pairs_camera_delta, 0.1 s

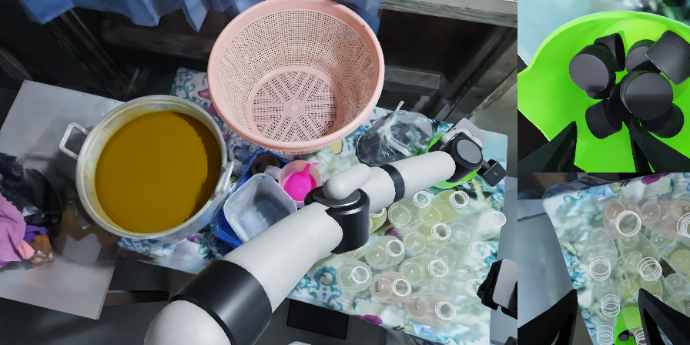R 380 200 576, 5 36 93, -89 -40 21, 48. L 449 -57 862, 27 2 96, -67 72 17, 43. Camera 919, -10 -31 -95

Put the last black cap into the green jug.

R: position x=+0 y=+0 z=+0 rotation rx=+0.0 ry=-0.1 rz=+0.1 grip=+1 | L: position x=+0 y=+0 z=+0 rotation rx=-0.2 ry=-0.2 rz=-0.5 grip=+1
